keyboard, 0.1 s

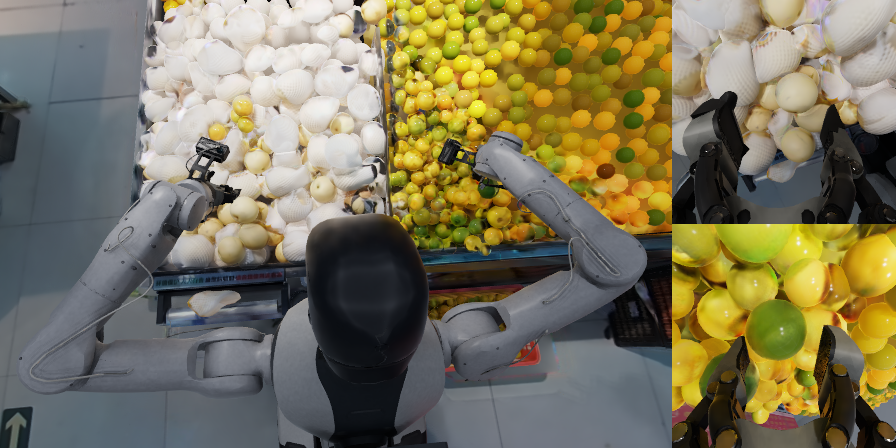R 414 1025 498, 18 91 37, 39 -41 83, 62. L -292 902 376, 10 85 51, 94 8 -32, 67. Camera 1172, -1 96 29, 100 1 0

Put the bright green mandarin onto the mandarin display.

R> a2 r12 s3
